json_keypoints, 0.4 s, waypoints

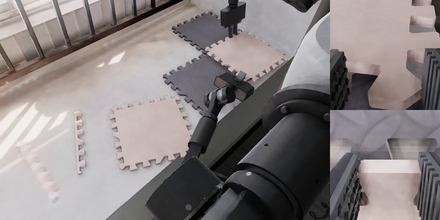R 606 -550 42, -25 2 -97, -8 -100 0, 25. L 359 -315 45, 7 -96 -28, -100 -7 0, 34. Camera -9 509 832, 47 -44 -77, -68 -73 0
{"right": {"points": [635.7, -552.9, 158.2, 608.1, -527.7, 42.0, 604.4, -572.7, 41.9]}, "left": {"points": [350.9, -200.0, 78.4, 331.8, -316.8, 45.0, 385.6, -313.2, 45.2]}}

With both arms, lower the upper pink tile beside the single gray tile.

{"right": {"points": [635.7, -552.8, 158.2, 607.1, -540.2, 41.9, 605.5, -560.1, 41.9]}, "left": {"points": [351.0, -200.6, 79.2, 347.0, -316.4, 45.8, 370.5, -314.9, 45.9]}}
